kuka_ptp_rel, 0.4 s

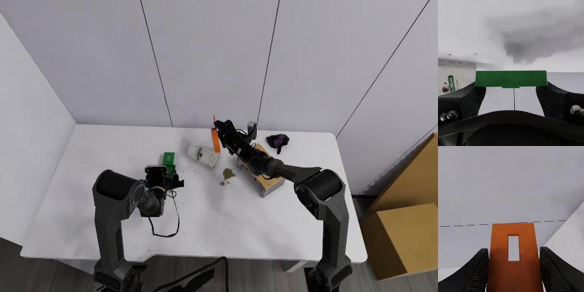R joints 31 116 -69 -8 -35 91, 490 10 211, 80 58 -17, -11 -13 -98, 43. L joints -22 114 -28 -21 -53 3, 384 221 58, 85 -2 -52, 3 100 0, 70. Camera -116 30 977, 56 -2 -83, -2 -100 1

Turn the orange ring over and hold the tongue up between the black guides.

R: PTP_REL {A1 -0.05, A2 0.07, A3 -0.09, A4 0.32, A5 0.00, A6 -0.02}
R: GRIP(32.6)
L: PTP_REL {A1 0.03, A2 0.57, A3 0.01, A4 0.26, A5 -0.50, A6 -0.50}
L: GRIP(28.9)
